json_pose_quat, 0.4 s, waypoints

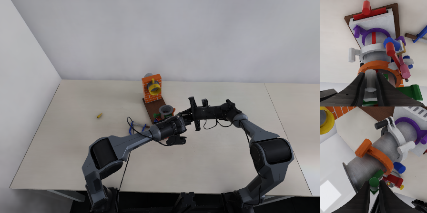R 347 -47 188, 22 84 -50, -66 -26 -71, 10. L 307 4 178, 52 6 -85, -10 99 0, 13. Camera -117 41 929, 57 2 -82, 3 -100 0
{"right": {"position": [0.347, -0.047, 0.188], "rotation": [0.491, -0.787, 0.363, 0.089], "gripper": 0.010}, "left": {"position": [0.307, 0.004, 0.178], "rotation": [0.272, -0.048, 0.961, 0.016], "gripper": 0.013}}

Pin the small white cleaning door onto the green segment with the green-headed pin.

{"right": {"position": [0.347, -0.046, 0.188], "rotation": [0.490, -0.787, 0.363, 0.088], "gripper": 0.000}, "left": {"position": [0.306, 0.002, 0.177], "rotation": [0.271, -0.041, 0.962, 0.013], "gripper": 0.000}}
